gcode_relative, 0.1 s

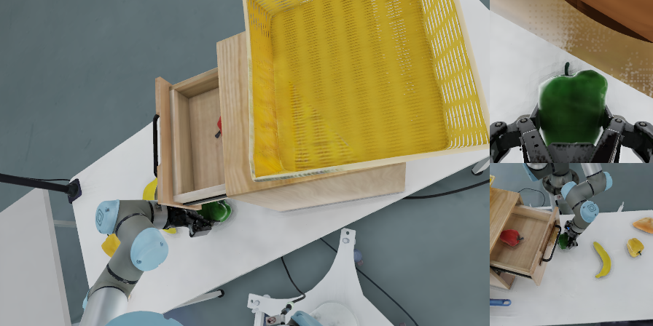R 396 252 34, 14 -33 -93, -77 -63 10, 72. Camera 350 -251 887, 20 43 -88, 9 -90 -42

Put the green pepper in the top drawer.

G91 G1 X-0.4 Y1.9 Z8.1 A0.0 B0.0 C0.0 S32.1
